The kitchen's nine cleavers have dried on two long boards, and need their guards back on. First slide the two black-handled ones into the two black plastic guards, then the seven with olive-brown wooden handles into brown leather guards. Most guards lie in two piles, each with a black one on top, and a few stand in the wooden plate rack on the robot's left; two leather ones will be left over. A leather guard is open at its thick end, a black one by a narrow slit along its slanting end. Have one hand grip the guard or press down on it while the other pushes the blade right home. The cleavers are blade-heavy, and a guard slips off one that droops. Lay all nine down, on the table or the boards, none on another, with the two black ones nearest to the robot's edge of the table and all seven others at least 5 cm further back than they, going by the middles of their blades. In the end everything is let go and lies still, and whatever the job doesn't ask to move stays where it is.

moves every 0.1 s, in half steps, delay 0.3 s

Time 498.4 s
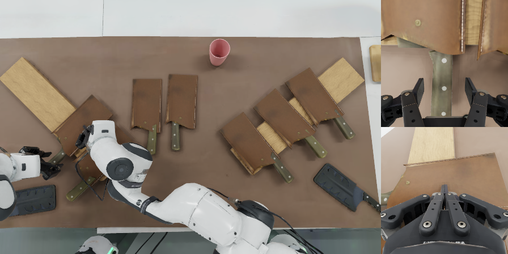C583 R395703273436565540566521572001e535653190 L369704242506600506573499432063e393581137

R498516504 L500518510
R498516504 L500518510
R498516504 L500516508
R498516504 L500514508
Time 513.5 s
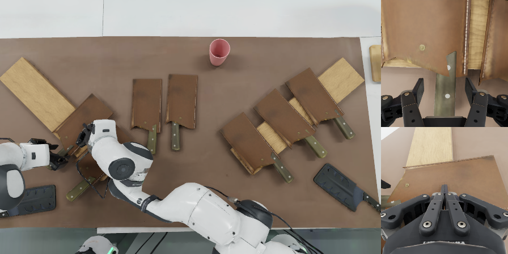C583 R395702275435563542566521572001e535655190 L375703250507600506576499435063e392581142

R542424477498500496500 L442412483
R564420467496500494500 L424424487498504504500
R583418457494500490500 L408438491496504506500
R578430463494500490500 L422460487496506506500
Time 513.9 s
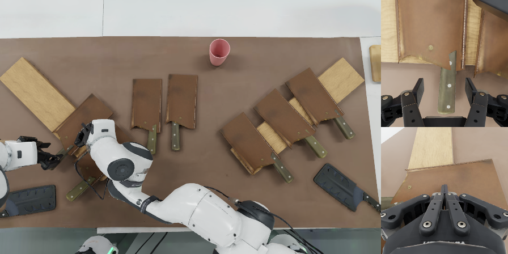C583 R395698275434562543566520572001e536649190 L373691251509599507576498436063e392581138

R592436459492500486500 L424468489494508506500
R599442455490498486500 L424474491494508506500
R607444449488498484500 L418472495494508508500
R591448451490498486500 L426478495492508508500
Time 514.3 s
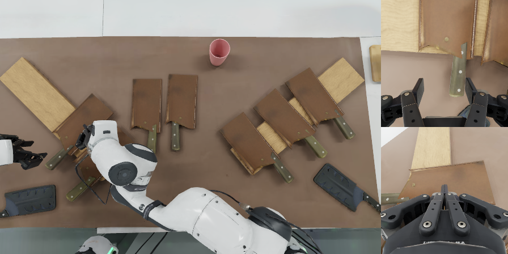C583 R404691273437566542567519572001e542632189 L364683252509599508577498436063e391581136

R593446443490496484500 L428480493492508508500
R595444437488494482500 L428480493492508506500
R603442433488494480500 L426478493492506506500
R587446441492492484500 L434482489494506506500
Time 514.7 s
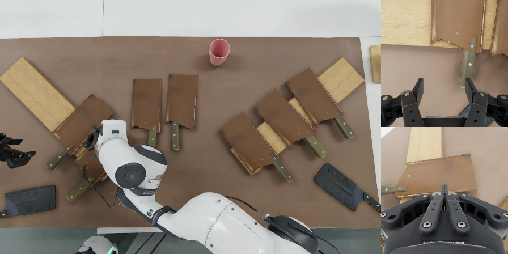C583 R414687271441570540570518569001e548620187 L358680253509599508577499436063e390581138

R591444441492492484500 L438482489494506506500
R593446439492492482500 L440482489494508506500
R593448439492492482500 L440482487492508506500
R595446439492492482500 L442484487492508504500
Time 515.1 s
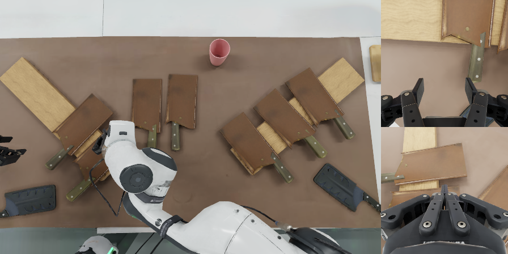C583 R426682267448577535571517568001e556608184 L351677255508599508577499436063e389581141

R589446439492492484500 L446486487492506504500
R581450441494492486500 L450488485494506504500
R571454445496492488500 L460492484494506504500
R561458449498492490500 L468494480494506504500
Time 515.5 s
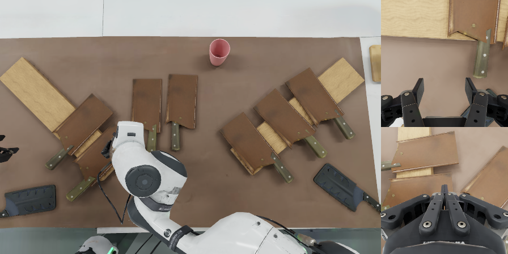C583 R436679263453582532573516567001e562602181 L347675256508599508577499436063e389581142

R551462453498492492500 L472496478494506504500
R543466457498492494500 L474496478494506504500
R538468462498492494500 L474496478494506504500
R536468464500492494500 L474496478494506504500
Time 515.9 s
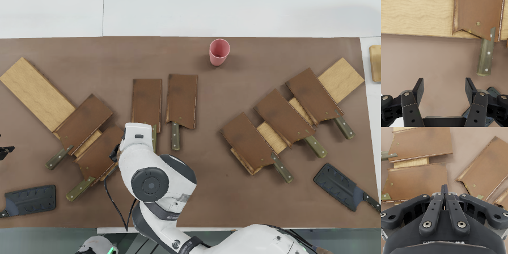C583 R444676260457585529573514566001e566596177 L346674257508599508577499436063e388581144

R534466464500490494500 L474496478494506504500
R534466462500490494500 L474496478494506504500
R532466462500490496500 L476496480494506504500
R528466464500492496500 L482496486496504502500
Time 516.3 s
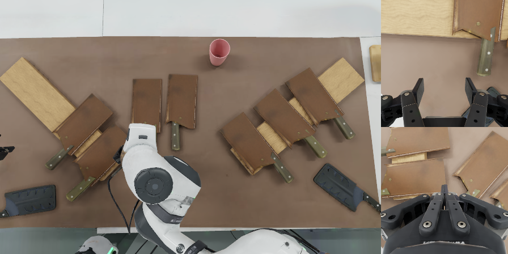C583 R447675259459587528574514566001e568595176 L345674256508599507577499436063e388581144

R524470466500492496500 L490498494
R520470468502492498500 L496500498
R518472468502492498500
R516472468502492498500
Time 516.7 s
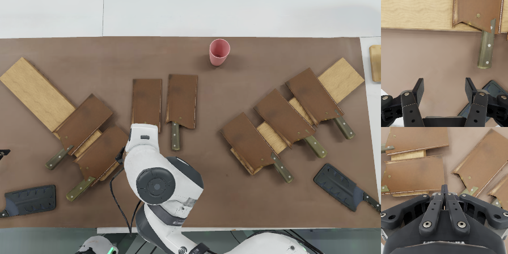C583 R449674258460587527574513566001e569594175 L343674254507600505576498435063e388581144

R516472470502492498500
R516470470502492498500
R516470470502492498500
R516470470502492498500
R516470470502492498500
R516470470502492498500
R514472474502494500500
R514478480
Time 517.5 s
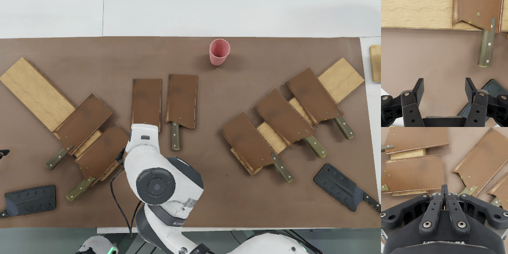C583 R449674257460588527573513567001e570593174 L342674254507600505575498434063e388581144

R510486490
R504494496
hold
hold
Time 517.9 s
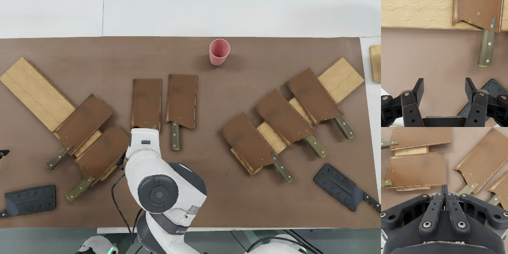C583 R451671254460588526572513568001e572592172 L342674254507600505575498434063e388581144

R498496502
R496496502
R496496502
R496496502
R496496502
R496496502
R496496502
R496496502
R496496502500498500540 L500500500500500500524
R496496502500500500540 L500500500500500500524
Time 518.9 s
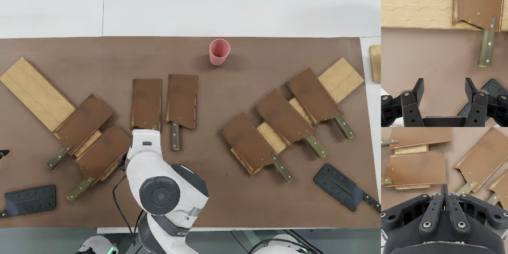C583 R451671254460588526572512569001e572591172 L342674254507600505575498434063e388581144

R496496502500500500540 L500500500500500500523
R496498502500500500540 L500500500500500500511
R496498502500500500540
R496498502500500500540
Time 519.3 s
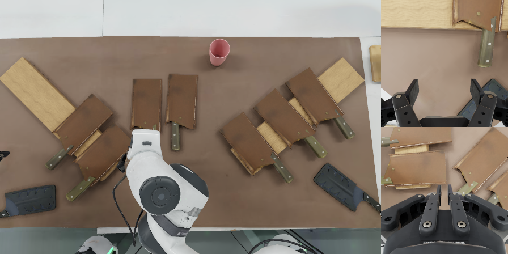C583 R451671254460588526571512569027e572591172 L342674254507600505575498434088e388581144

R498498502500500500535
R498498504500500500522
R498498504500500500509
R498498502
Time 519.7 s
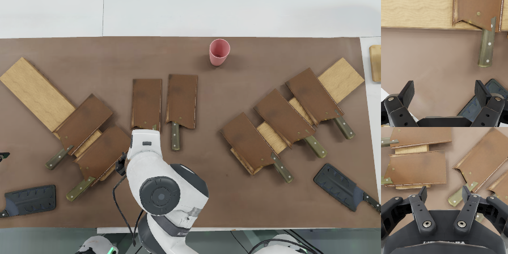C583 R451671254460588526571512569079e572591172 L342674254507600505575498434087e388581144

R496498502
R496498502
R496498502
R496498502
R496498502
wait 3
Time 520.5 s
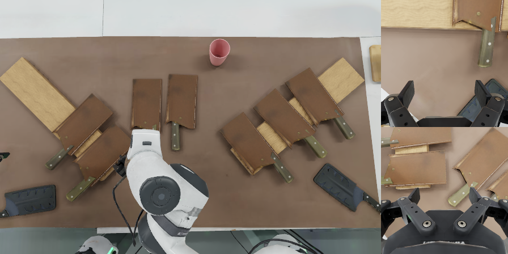C583 R451671254459588526571512569088e572591172 L342674254507600505575498434087e388581144

hold
hold
hold
hold
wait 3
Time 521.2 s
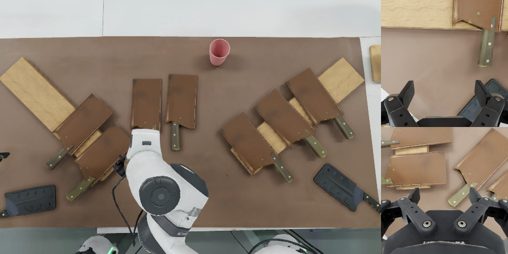C583 R451671254459588526571512569088e572591172 L342674254507600505575498434087e388581144

hold
hold
hold
hold
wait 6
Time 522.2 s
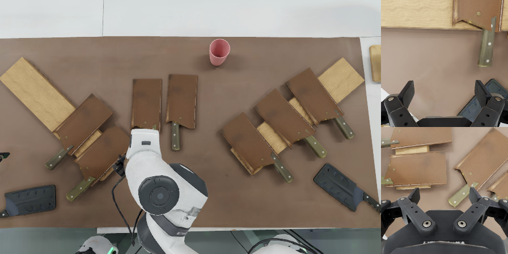C583 R451671254459588526571513569088e572591172 L342674254507600505575498434087e388581144

hold
hold
hold
hold
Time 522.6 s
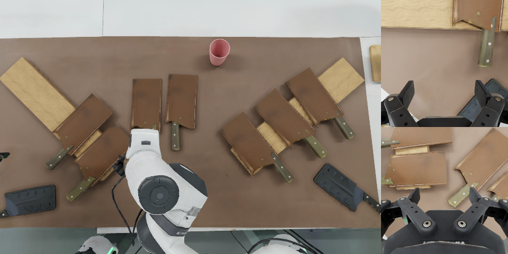C583 R450671254459588526571513569088e572591172 L342674254507600505575498434087e388581144

done
